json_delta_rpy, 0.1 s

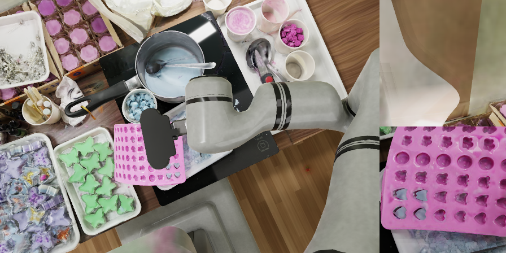R 202 -209 77, 0 1 -100, 97 -26 0, 10. L 531 322 150, 80 -23 -56, -28 -96 -1, 66. Camera 164 -171 771, 8 -2 -100, -42 -91 -1

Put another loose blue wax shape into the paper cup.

{"right": {"position": {"x": -1.0, "y": 0.1, "z": 0.8}, "rotation": {"roll": 0.0, "pitch": 0.2, "yaw": 0.4}, "grip": 0.00}}
